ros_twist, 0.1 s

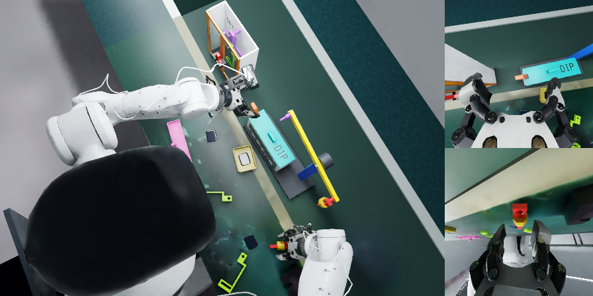R 340 -220 38, -37 17 -91, -40 -91 -1, 54. L 457 250 206, 79 -11 -60, -14 -99 0, 120. Camera 187 -75 1213, 10 21 -97, 90 -45 0

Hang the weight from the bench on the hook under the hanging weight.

right_twist: {linear: {x: -0.002, y: -0.001, z: -0.029}, angular: {x: -0.01, y: 0.03, z: 0.08}}
right_gripper: {position: 0.055}
left_twist: {linear: {x: 0.000, y: 0.000, z: 0.000}, angular: {x: 0.00, y: 0.00, z: 0.00}}
left_gripper: {position: 0.120}
